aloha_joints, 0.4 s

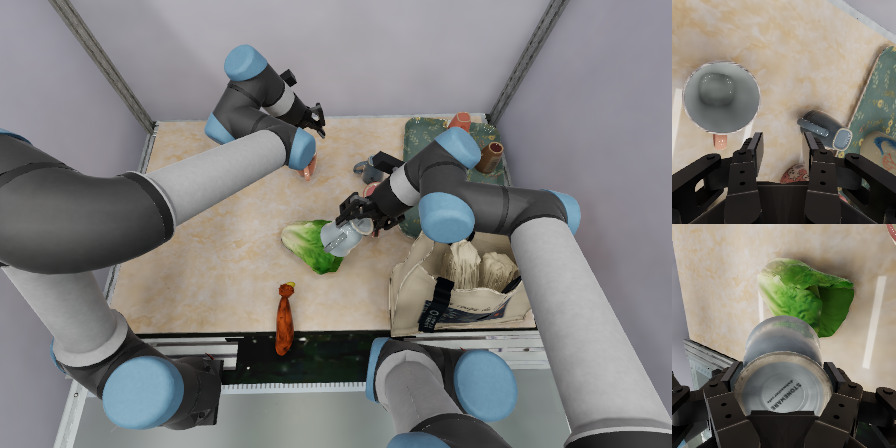R joints -190 -108 130 -98 -56 -17, 323 -85 221, -10 59 -80, 1 -81 -59, 66. L joints -211 -67 98 -141 -108 -50, 607 9 186, 12 -42 -90, 25 -87 44, 34. Camera -7 -45 909, 44 0 -90, -2 -100 -1
[-3.682, -1.172, 1.717, -2.453, -1.880, -0.872, 0.41, -3.316, -1.886, 2.269, -1.708, -0.976, -0.291, 0.78]

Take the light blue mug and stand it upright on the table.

[-3.587, -1.221, 1.920, -2.972, -2.208, -0.962, 0.40, -3.403, -1.634, 1.980, -1.352, -0.730, -0.620, 0.31]
